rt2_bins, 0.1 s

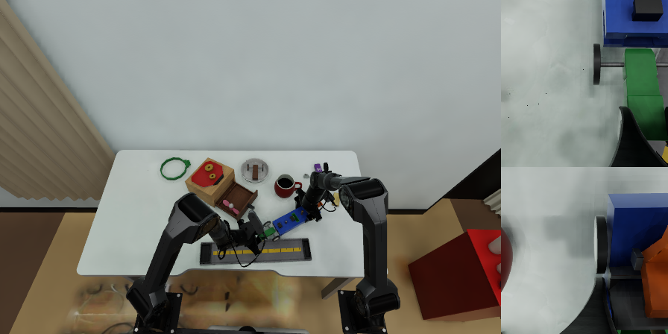R 349 -183 65, -8 15 -99, -88 -47 0, 60. L 260 -9 58, 31 -60 -74, -88 -47 1, 25. Camera -110 18 1065, 57 1 -82, 0 -100 -1

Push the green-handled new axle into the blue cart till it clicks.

0 128 128 128 128 128 128 207 128 128 128 128 128 128 255
